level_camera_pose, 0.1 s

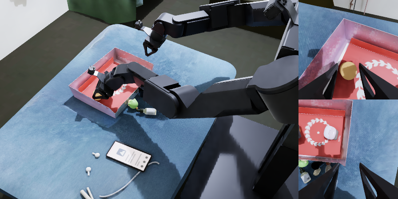R 7 799 1009, -31 94 15, 45 1 89, 51. L -224 892 842, -69 72 10, 14 0 99, 53. Camera 928, 0 74 67, 100 0 0
R502700502469594515545501589051 L444723460431572510514500599053

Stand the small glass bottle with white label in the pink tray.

R502700502469594514545501589050 L444723460431571510515500599054
